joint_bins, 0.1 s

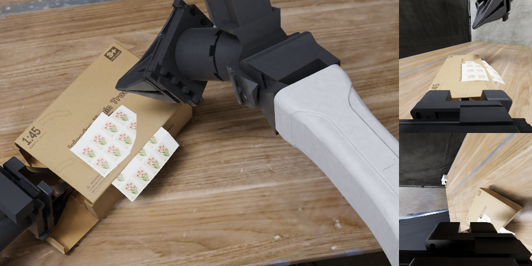R joints 19 125 108 -24 -29 59, 497 40 179, 48 67 -56, -20 -54 -82, 0. L joints 1 121 46 57 47 17, 452 143 20, 66 -72 -22, -74 -67 -4, 20. Camera 145 3 801, 41 -6 -91, -16 -99 -1

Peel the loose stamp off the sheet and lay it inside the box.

128 128 128 128 128 128 0 127 131 128 135 127 125 55
